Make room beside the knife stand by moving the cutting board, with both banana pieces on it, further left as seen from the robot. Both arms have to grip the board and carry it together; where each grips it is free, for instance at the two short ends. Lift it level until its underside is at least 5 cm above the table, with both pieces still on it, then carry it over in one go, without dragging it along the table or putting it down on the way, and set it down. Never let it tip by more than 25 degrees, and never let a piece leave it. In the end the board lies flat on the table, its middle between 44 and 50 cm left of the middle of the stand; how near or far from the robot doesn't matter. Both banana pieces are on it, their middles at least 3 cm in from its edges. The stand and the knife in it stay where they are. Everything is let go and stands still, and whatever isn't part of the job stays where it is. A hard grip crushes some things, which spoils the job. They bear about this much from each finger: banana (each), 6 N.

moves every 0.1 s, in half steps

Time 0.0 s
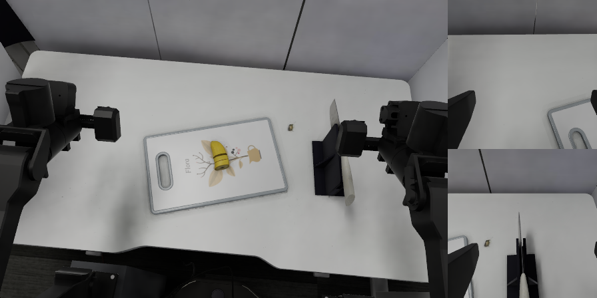C568 R577650322507564576600498492087 L431658335507565575600500491087

R490506496499506506494 L508508501495506503500
R481512495498510512500 L514516502491514507500
R477516494497512516500 L518518503490518509500
R479514494496512513500 L515514505492516509500
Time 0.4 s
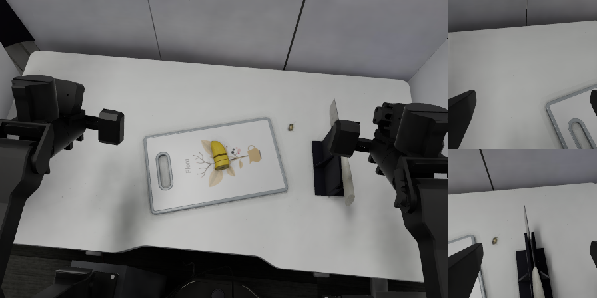C568 R573653321508566575599505485081 L433661336510570571598503483086

R481516493496512512500 L516516503492514509500
R481516493498512512500 L516518503490516509500
R479520494498512514500 L516520503490516509500
R479518494498512514500 L516520503490516509500
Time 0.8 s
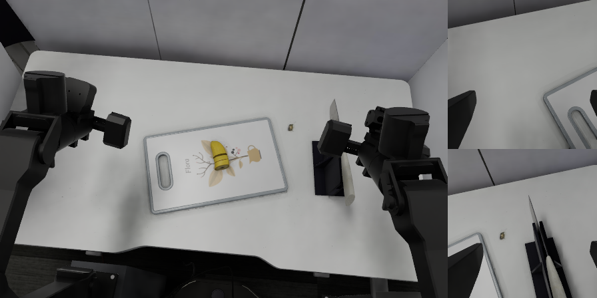C568 R569656320508568572596513477081 L436665336513575565596507472086

R487510496499506508500 L510512502495510505500
R488510496499506508492 L510512502495510505500
R485514495498510510492 L512518502493512507500
R481520495498512514500 L514522502493516507500
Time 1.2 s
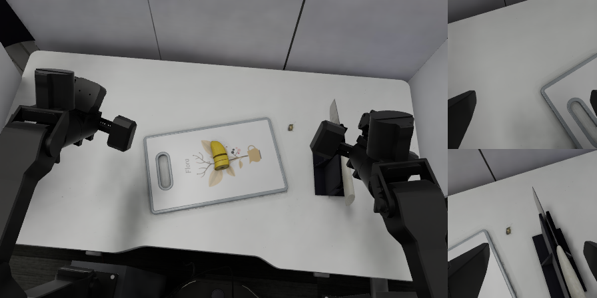C568 R566659319508570571594519471073 L439668336515578560593510464086

R481520495498512514500 L514522502493516507500
R487514496496508510500 L510514502495510505500
R487512496499508508500 L510516502493510507500
R485516495498510510500 L510516504493512507500
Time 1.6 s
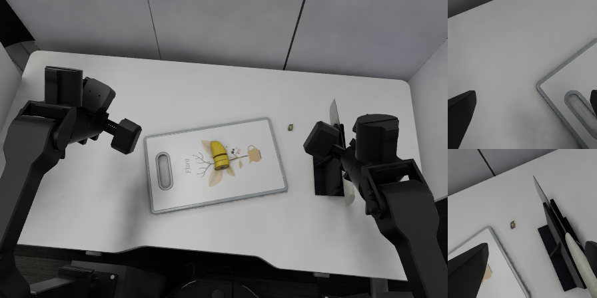C568 R563663318508572569590525464073 L441672337517581555589511456086

R481522495498510514500 L514522502490514509500
R481522495498510514500 L514522502492516509500
R486516498496508510500 L510514502495512505500
R484514497498508510493 L508516503495510505500
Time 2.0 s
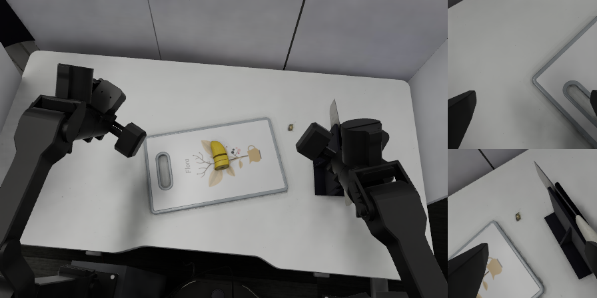C568 R560666317506574567586531458073 L443675337518585550584513447086

R484516497498510510493 L512518504493512507500
R481522495498512512500 L514524502491514507500
R483522495498512514500 L514524502492516509500
R488516496498508510500 L510518502495512505500
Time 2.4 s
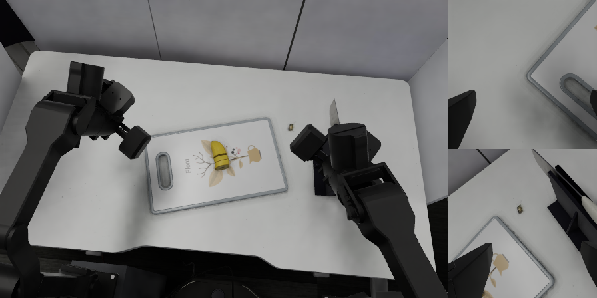C568 R556671316506575565579537451066 L446680337519588543578513438086

R486516498499508508495 L510516502495512505500
R483520495496508510500 L510520502493512507500
R481524495496510513500 L512524502490514509500
R483522495498510514500 L512524502490514509500
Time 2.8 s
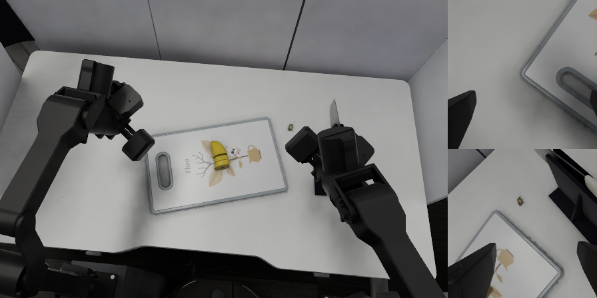C568 R553675315504577564573541445061 L448685338519591536571513431086

R487516496498508510500 L510516504495510505500
R487518496498508510500 L510516502495510505500
R484522497496510512500 L510522502493514507500
R483524495496512512500 L512524502492516509500
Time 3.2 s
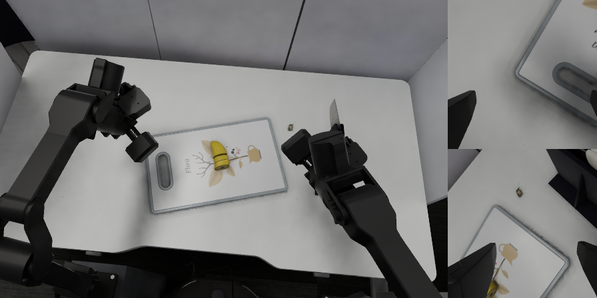C568 R550679314503579562566545440061 L450689338518594530565512425086

R480522497498512512500 L512524502493516507500
R486516498498508510500 L508518503495510505500
R488516498498508510494 L508520503493510507500
R487520496498508512494 L510522502493512507500
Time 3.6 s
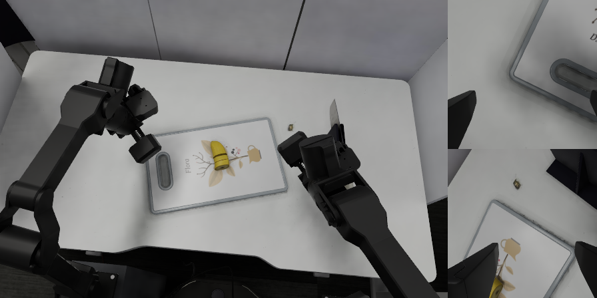C568 R548683313501580561559548435055 L452693338516596524558511419086

R483524495498510514500 L512526502493516507500
R483524495498510514500 L512524504493516507500
R487518496498508510500 L508518503493512507500
R486520498498508510500 L508518501493510507500
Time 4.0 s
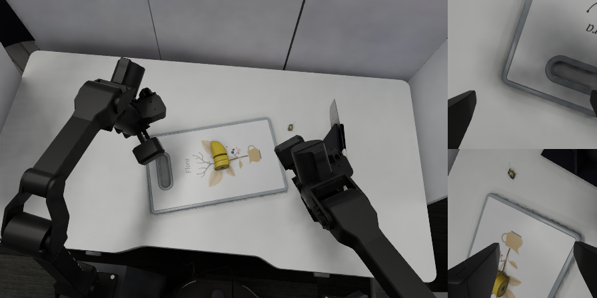C568 R545687312499580559550552431055 L454698338514598517549508413086

R486522498496510510500 L508522501495512507500
R484526497496512512500 L510528502493514507500
R485524495498512514500 L510528504493516507500
R488518498498508510500 L508518501493512507500
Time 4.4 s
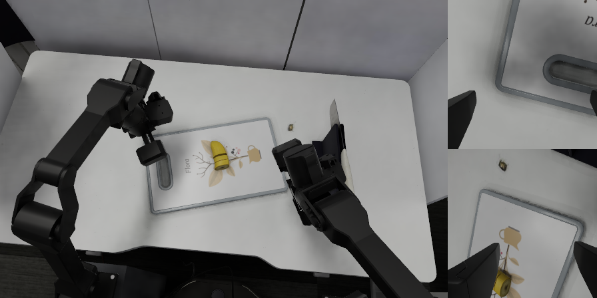C568 R542692311497582558540554426055 L456703339511599511541506409086

R488518498498506510493 L508518501493510507500
R488518498498508510493 L508518501495510505500
R486518498498508510500 L506520501495512505500
R488518498498508510500 L506518501495512505500
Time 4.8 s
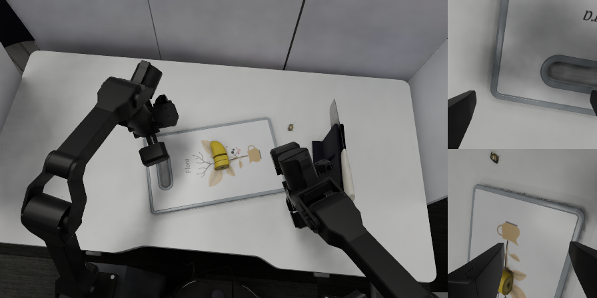C568 R540696310495582557533555423048 L457707339508600506534503406086

R492516499499506508500 L506516503495510505500
R492514499499506508500 L506514503495508505500
R492510499499504506500 L504510503497506504500
R494510499499504504500 L502510500497506504500
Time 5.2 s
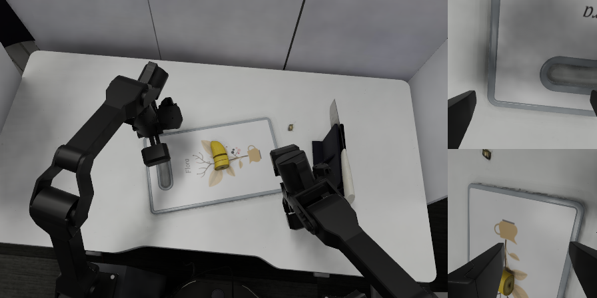C568 R539699310494582556527556422048 L458710339505600503529501404086

R494510499499504504500 L502510500497506504500
R494510499499504506500 L502510500495506503500
R496508499499504506500 L504508501498506502500
R496508499499504504500 L504508503500506502500
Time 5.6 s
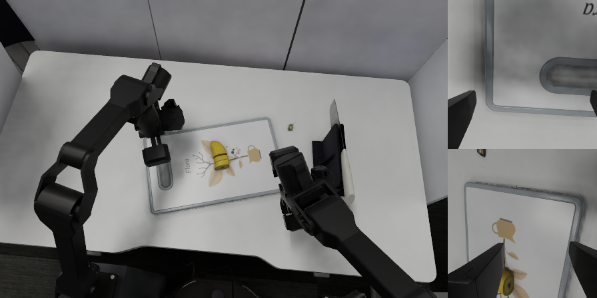C568 R538700310493583556524556421048 L458712339504600500525499403086

R496510499497504504500 L502510500497506504500
R496508499 L502506500497504504500
R496508499499504504500 L502506500497504504500
R498508500499504504500 L502508500498506502500
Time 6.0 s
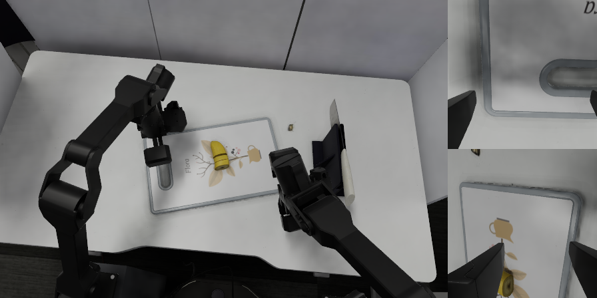C568 R537702310492583555520556419048 L459714339501600498522498403086

R496508499499504506500 L502510500498506502500
R496508499 L502508500498504502500
R496506499499502504500 L502508500497504504500
R496506499499504504500 L504506503497506504500
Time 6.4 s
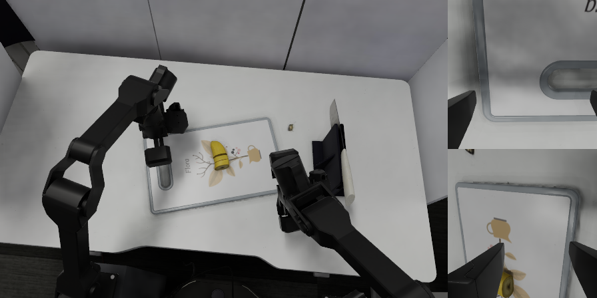C568 R537704309491583555517555419048 L459716339500600496519496402086

R496504499 L502504502
hold
hold
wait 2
R500512502 L496504512
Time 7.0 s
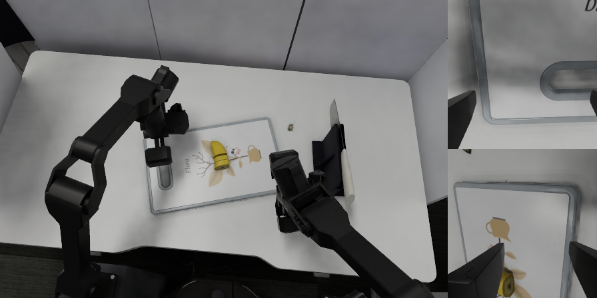C568 R536705309491583555515555418048 L459716339499600496518496402086

R500526500 L497512520
R498524500 L494510521
R498520500 L498510512
R498520500 L499510504
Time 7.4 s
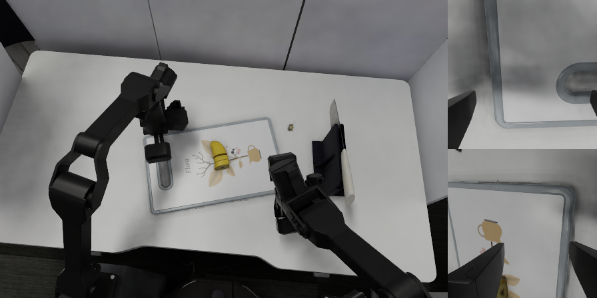C568 R536709309491583555516555418048 L458718342499600496518496402086

R500522500 L500512502
R500520500 L500512502
R500514500 L502508502
R500512500 L500508500
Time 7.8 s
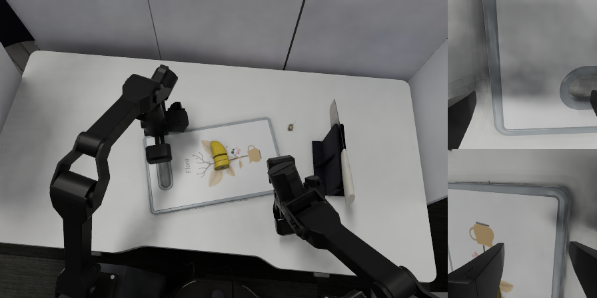C568 R536713309491583555516555418048 L458721342499600496518496402086

R500512500 L500510500
R500514500 L498512500
R500512500 L500508500
R500510502 L500508500
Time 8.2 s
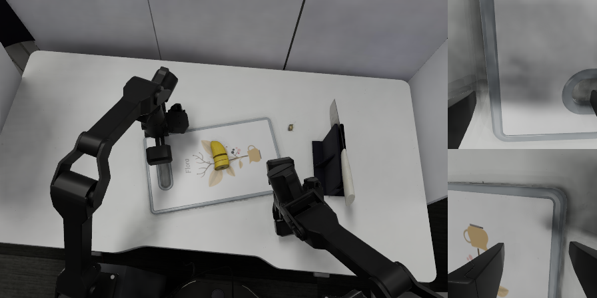C568 R536715309491583555516555418048 L458722342499600496518496402086

R500508500 L500506500
R498506500 L500508500
R498508500 L500508500
R500510500 L500508500
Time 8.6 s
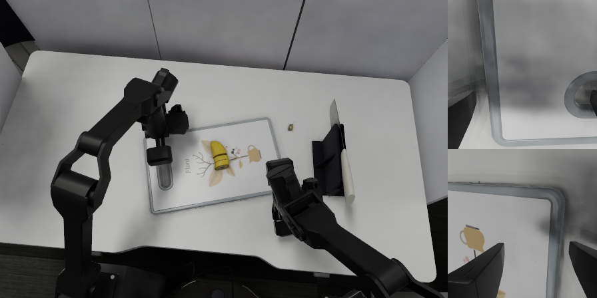C568 R536717309491583555516555418048 L458724342499600496518496402086

R500510500 L500508500
R500506500 L498506502
R500506500 L500506500
R500506500 L500508500
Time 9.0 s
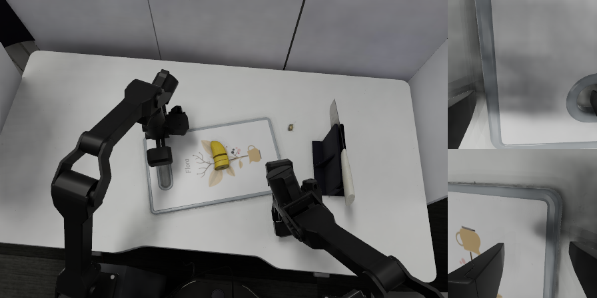C568 R536719309491583555516555418048 L458725342499600496518496402086

R500504500 L500504502
R500504500 L500502500
hold
hold
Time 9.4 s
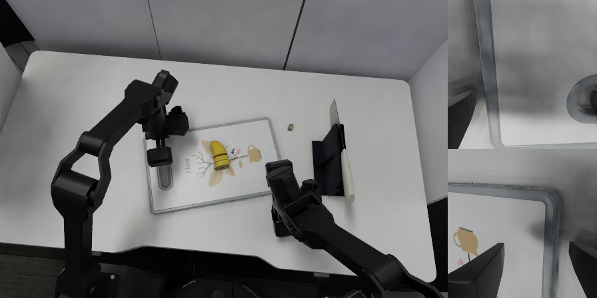C568 R536719309491583555516555418048 L458725342499600496518496402086

L500502500500500500467
L500502500500500500467
L500504498500500500481
L500500498500500500486
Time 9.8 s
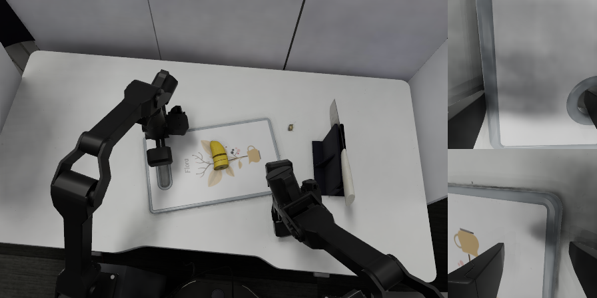C568 R536719309491583555516555418048 L458725342500600497518497402069

L498502498498500500486
L500502500500500500486
L502496498492500499490
L501494496482500497490
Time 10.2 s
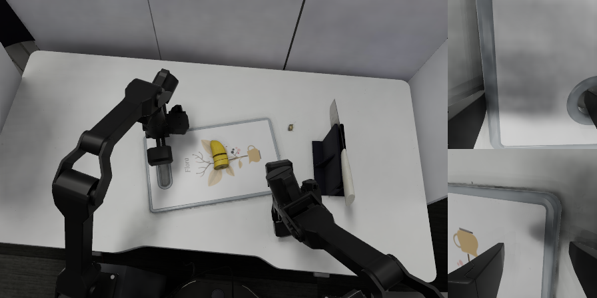C568 R536719309491583555516555418048 L458725343499600496518496402069

L500492498480500497490
L501494494481498495490
L501496494488500496490
hold
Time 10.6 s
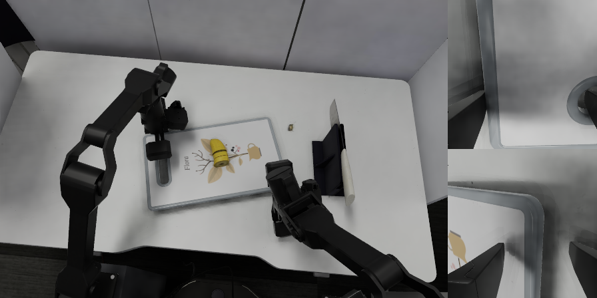C568 R536719309491583555516555418048 L458724343502599485518485403069

hold
hold
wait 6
R498496510
R497492520
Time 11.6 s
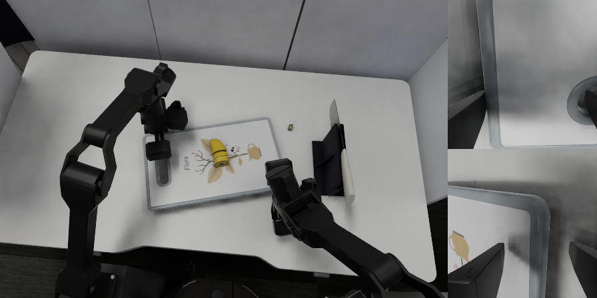C568 R536719310491583555515556418048 L458724343502599484518484403069

R498496514500500500460
R499500504500500500460
R500502500500500500467
R498500500500500500479
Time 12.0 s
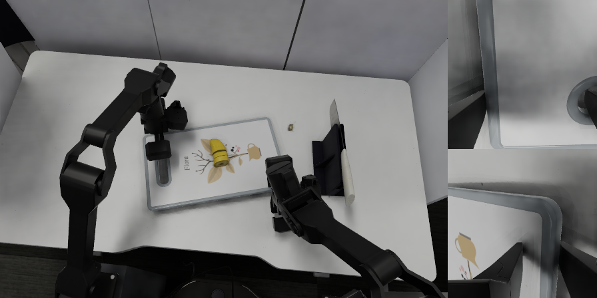C568 R536718312491583555515556419021 L458724343502599484518484403069

R500502498498500500480
R498502498500500500480
R500494500504500501490 L500490500504500503490
R500488498 L500480500506500501490
R500482498506500501490 L502472500508500501490
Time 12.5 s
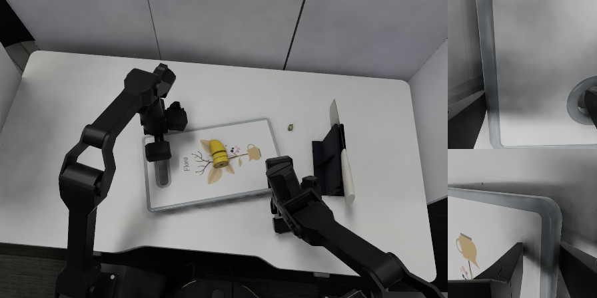C568 R536717311491582556515557419021 L458723341501599484519484403069

R498478502510500502490 L503464505512500502490
R500482500510500502490 L501462506512500502490
R502486500506500501490 L501472504510500502490
R500484502506500501490 L503472505510500502490
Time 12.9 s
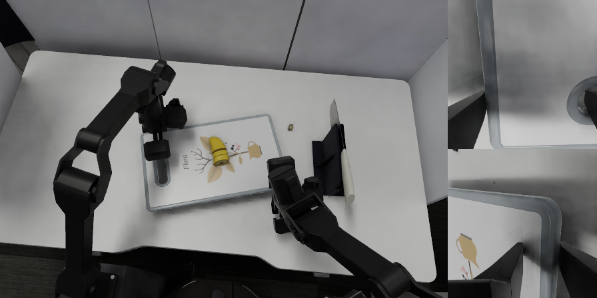C568 R536714311490579560514561422021 L458717341500599489519489402069

R500480502508500501490 L501468504510500502490
R500480502508500501490 L503462505512502500490
R500480502508500501490 L503464507512500500490
R500476502 L501464506508500501490
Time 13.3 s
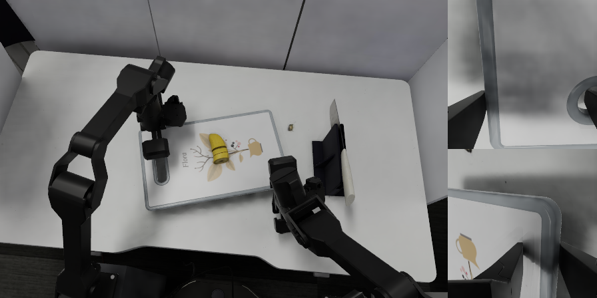C568 R536711311490576564514565425021 L458712342499600494519494402069

R500470502 L503464505
R498474502 L501470504
R500486500 L503482505
R500494502 L503492505
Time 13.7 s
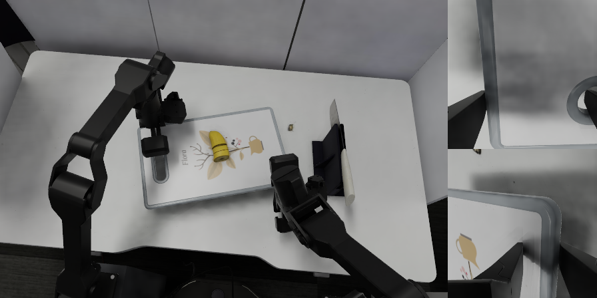C568 R536707311490576564514565425021 L458708341499600494519494402069

L501494504
R498496502 L501492504
R500496502 L503494505
R499496504 L501492506
L501496504
L502496502
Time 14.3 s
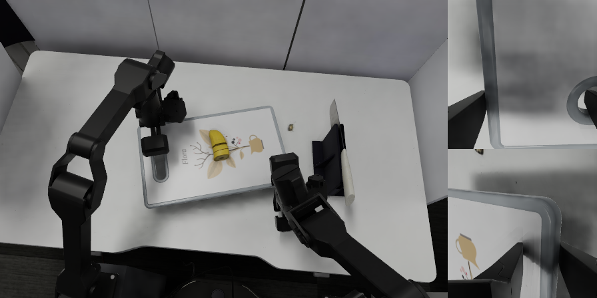C568 R536707311490576564513565425021 L458708342499600495519495402069

hold
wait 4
R488500500 L488500502
R477502502 L477500502
R467500503 L471500501
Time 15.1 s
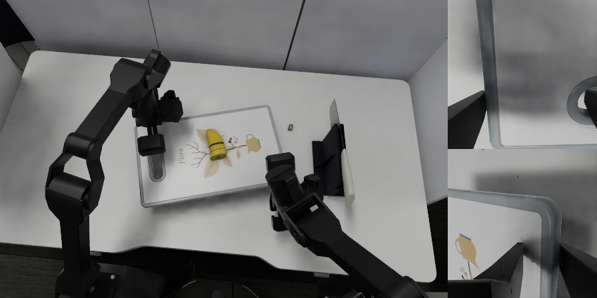C568 R533707312490576565513565426021 L455707343499600496519496402069

R481500503 L479500503
R482502501 L479500503
R475502502 L475502502
R469502503 L471502503
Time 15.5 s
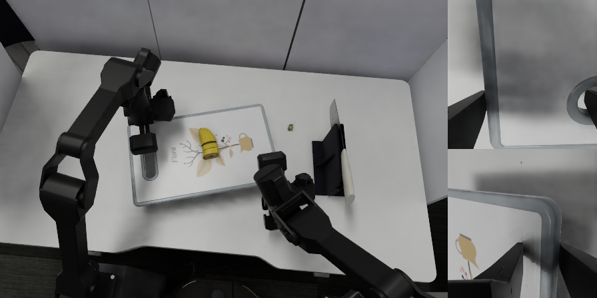C568 R528707312490575565513566426021 L450707343499600496519496402069

R469500503 L471502501
R469500503 L471500503
R471500503 L471500503
R477502502 L477502502
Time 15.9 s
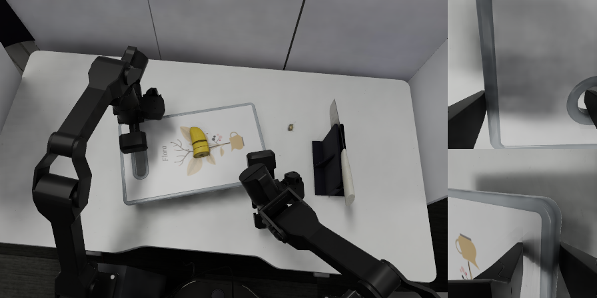C568 R523706313490575565514566426021 L445707344499600496519496402069

R477502502 L477500502
R473502502 L475500502
R471500503 L471500503
R471502501 L471502503
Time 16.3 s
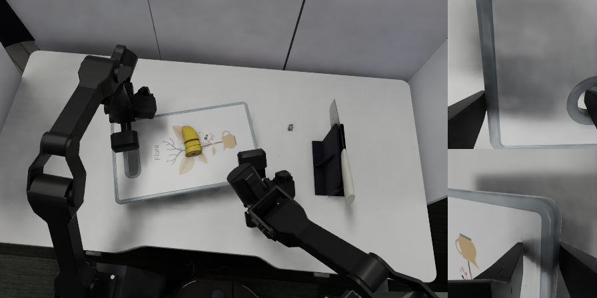C568 R517706314490575565514566426021 L439707345499600496519496402069

R471502501 L471502501
R469502503 L469502501
R478504500 L478502500
R479502503 L479500503
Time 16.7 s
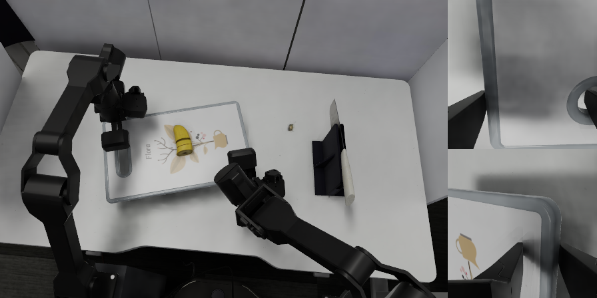C568 R512707314490575565514566426021 L434707345499600496519496402069

R473502502 L475498502
R469502503 L471500503
R471502501 L471502503
R471502503 L471500503
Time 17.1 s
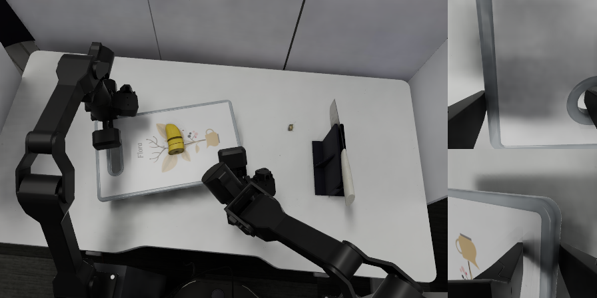C568 R506706315490575565514566426021 L428707346499600496519496402069

R469502503 L471500503
R479502503 L479500503
R480508501 L482504501
R477512502 L477510502
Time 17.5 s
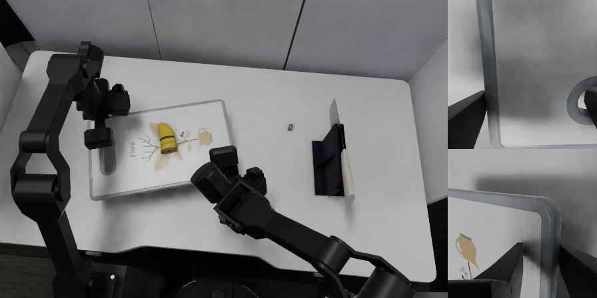C568 R501707316490575565514566426021 L424708347499600496519496402069

R471512501 L473510502
R480512501 L482508501
R488518500 L488516500
R494526501 L494526499
